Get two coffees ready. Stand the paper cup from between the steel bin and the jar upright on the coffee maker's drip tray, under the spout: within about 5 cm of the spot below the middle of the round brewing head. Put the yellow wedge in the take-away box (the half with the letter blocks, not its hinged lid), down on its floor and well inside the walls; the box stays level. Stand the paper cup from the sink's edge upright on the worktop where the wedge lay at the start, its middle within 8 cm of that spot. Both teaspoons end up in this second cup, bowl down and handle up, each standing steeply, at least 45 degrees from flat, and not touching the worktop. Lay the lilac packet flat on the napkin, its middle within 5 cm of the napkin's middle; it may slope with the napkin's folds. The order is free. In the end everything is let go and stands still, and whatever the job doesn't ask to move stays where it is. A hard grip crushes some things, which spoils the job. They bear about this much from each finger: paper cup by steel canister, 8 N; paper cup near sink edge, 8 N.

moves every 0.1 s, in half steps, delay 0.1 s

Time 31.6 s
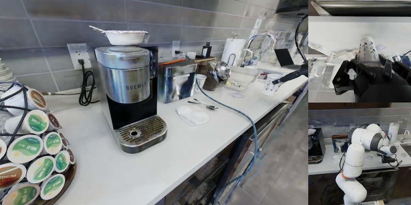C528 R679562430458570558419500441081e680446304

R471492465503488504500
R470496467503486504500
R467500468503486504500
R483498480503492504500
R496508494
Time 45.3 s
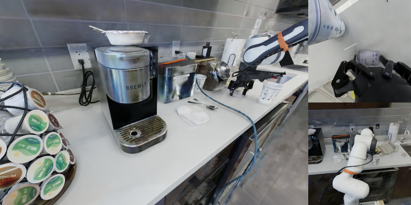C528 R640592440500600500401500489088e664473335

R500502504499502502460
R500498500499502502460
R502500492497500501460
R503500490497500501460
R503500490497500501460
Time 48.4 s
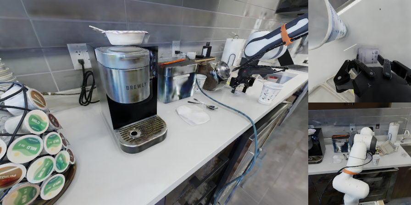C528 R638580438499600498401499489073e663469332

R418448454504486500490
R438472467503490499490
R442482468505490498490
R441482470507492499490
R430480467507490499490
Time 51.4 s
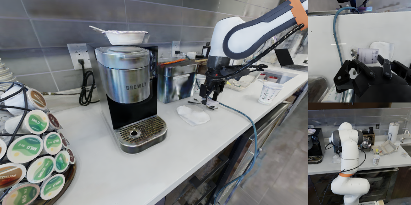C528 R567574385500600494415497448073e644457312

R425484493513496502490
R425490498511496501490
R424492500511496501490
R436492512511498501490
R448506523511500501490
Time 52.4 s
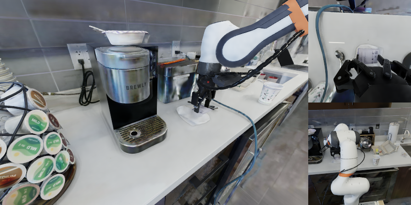C528 R557579376501600494418497442073e639459312

R466508537512504504490
R466504537513504502490
R468504537513504502490
R468504537513504502490
R468504537512504504490
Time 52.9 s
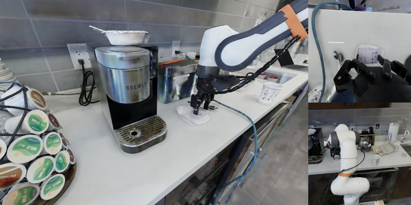C528 R557582376501600495418497442073e638460313

R468502537512506504490
R469498538512506504490
R470496537513504502490
R470492537513504502490
R470492537513504502490
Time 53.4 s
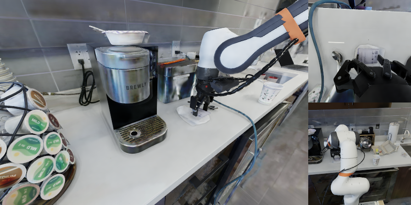C528 R556583376500600495418497442073e638461314

R470492537512504504515
R473494531508504502515
R482496522506502501515
R488500514503502499510
R496502507
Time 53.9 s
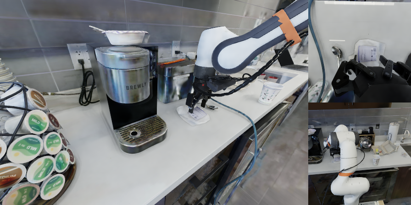C528 R553582380499600500417499444087e637462314

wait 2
R504498497
R504496496
R504496496
R504496496
R504496496
R504496496
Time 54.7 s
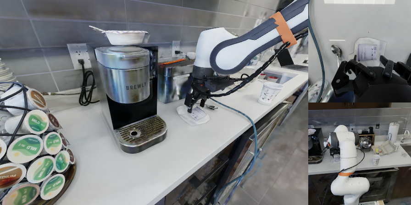C528 R552583381500600500417500444088e636463315

R502496496
R502496496
R501496498
R501496498
R501496498
R501496498
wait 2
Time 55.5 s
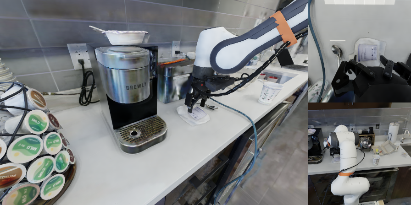C528 R553582381500600500417500444088e636462314

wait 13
R503480499
R502460501
R508434520499494502500
R513416540499488502500
R518436567498480504500
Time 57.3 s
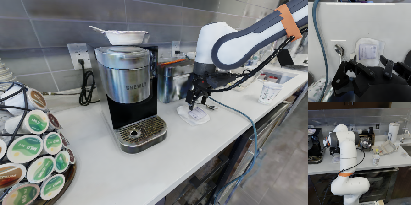C528 R554576383501600501418501442088e638461314

R519466586498474504500
R516498589496474503500
R511516589496474504500
R502526584496476504500
R496526579496478503500
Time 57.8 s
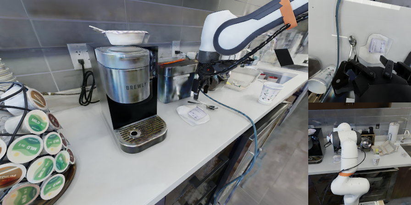C528 R560570396500600501428501431088e640462316

R494522569496482503500
R491518558496484503500
R492516552499488502460
R492514547499490502460
R494514544499490502460
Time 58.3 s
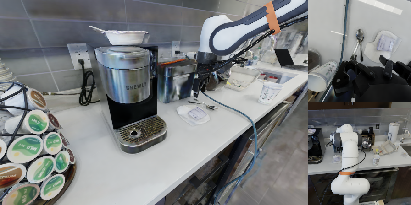C528 R561572404500600500434499425075e640466321

R494512542499490502460
R497512541499492502464
R497514541499492502473
R496514538499494502483
R494514530500494500493
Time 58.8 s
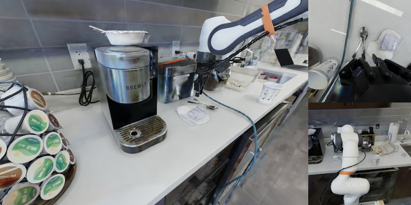C528 R562573407499600499437499422033e639468323

R492512525
R491510522
R492510521
R492510521
R493510519
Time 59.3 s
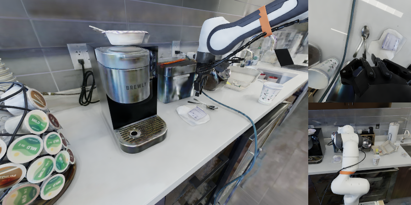C528 R562573409499600499439499421030e639470324

R495508513
R497504510
R498500504
hold
R501496498
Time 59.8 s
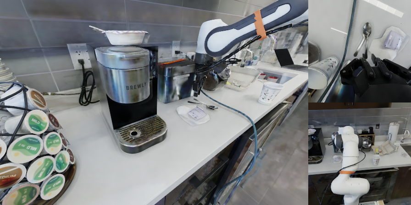C528 R561575411499600499439499421030e638472326

R504498497
R505498498
R505498498
R505498498
R504498497
R502498496
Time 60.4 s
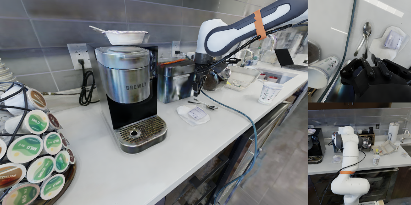C528 R561574411499600499439499421030e638472325

R502498496
R502498496
R504498497
R504498497
R504498497
R502498496
R502498496
R502500496
R502500496
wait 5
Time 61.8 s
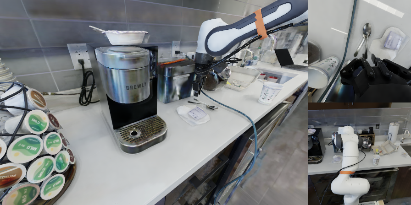C528 R561574411500600499439499421030e638472325

hold
R490516506
R479532510
R472550515
R466560519
R462558526
R465554529
R469546529503504504500
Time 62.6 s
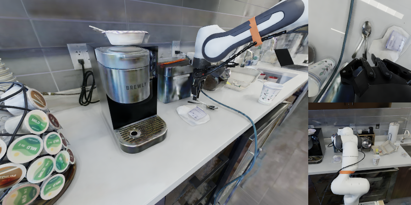C528 R560581410501600498440499420030e636475326

R500500500500500500500
hold
hold
hold
R504504496500500500489
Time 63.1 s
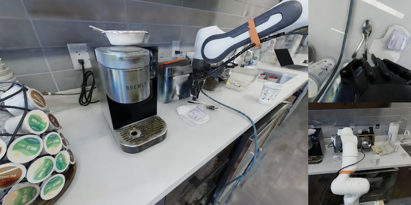C528 R560581410501600499440499420030e636475326

R510506494499502502489
R513506491501502503491
R515508492
R513508491502504505500
R510506494502504505500
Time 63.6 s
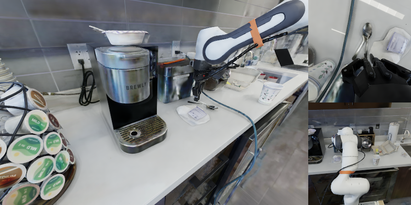C528 R562582409502600499440500420019e636474325

R504502496500504504500
hold
R496500500500504504500
R493500501500504504500
R493500501500504504500
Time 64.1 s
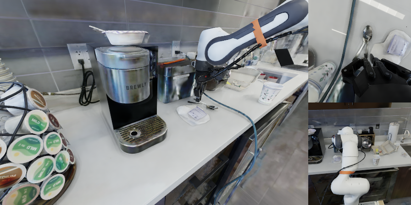C528 R564582408502600499440500420019e637472325

R493500501
R496500500
hold
hold
hold
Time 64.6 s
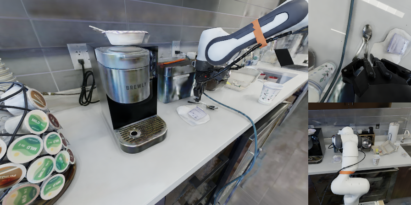C528 R563582408500600499438499421019e637472325

hold
R497512501
R497520501
R497524501499500502500
R496528503
R495528506
R494528508
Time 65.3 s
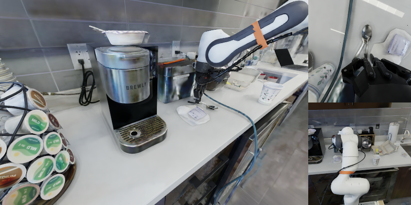C528 R563584408500600499438499421019e637472325

R493528510
R493528510
R493526510
R493524510501500503500
R493520510
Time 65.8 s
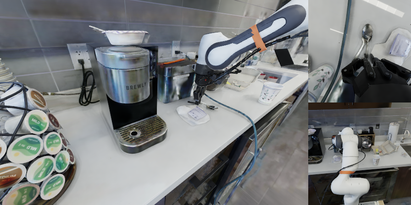C528 R563587408499600499438499421019e637473326

R495516509
R494514508
R494512508
R494512508500498500480
R494508508500498500480
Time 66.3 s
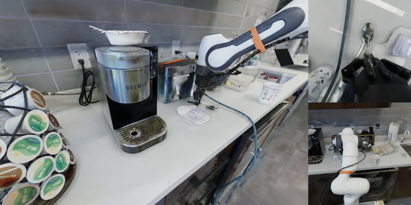C528 R563588408498600499438498422016e637474326

R494504508500498500483
R495502506500498500489
R496502504500498500489
R498502504500498500489
hold
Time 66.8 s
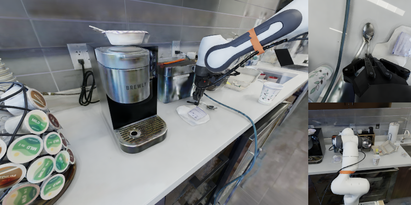C528 R562589409498600499438498422011e637475327

hold
hold
hold
hold
hold
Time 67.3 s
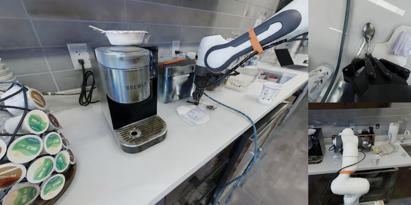C528 R562589409498600499438498421011e637475327

hold
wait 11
R505476494
R512452490
R529410488504506500490
R544370489509510500490
